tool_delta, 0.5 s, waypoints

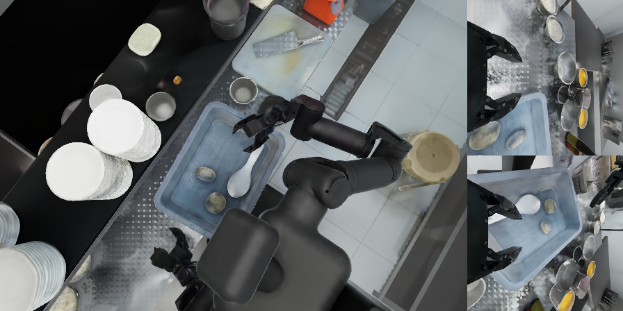R 25 1084 210, -56 79 -26, -51 -8 85, 75. L -265 1080 -169, -56 73 39, 59 2 81, 83. Camera 1260, 0 99 14, 100 0 0

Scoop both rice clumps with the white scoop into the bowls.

R502462496517493480488 L480547478502493493492
